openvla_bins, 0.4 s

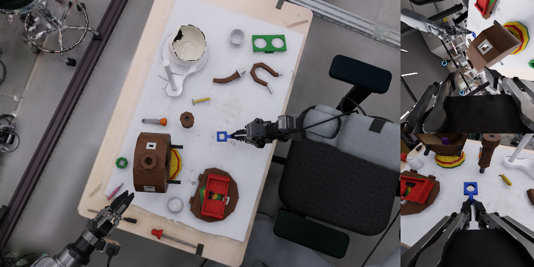R 110 9 984, -71 10 70, -1 -99 13, 9. L -193 164 787, 59 -72 36, -45 7 89, 56. Camera 1037, 1 -13 -99

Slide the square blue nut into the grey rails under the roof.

117 134 116 126 128 129 0 128 128 128 128 128 128 142
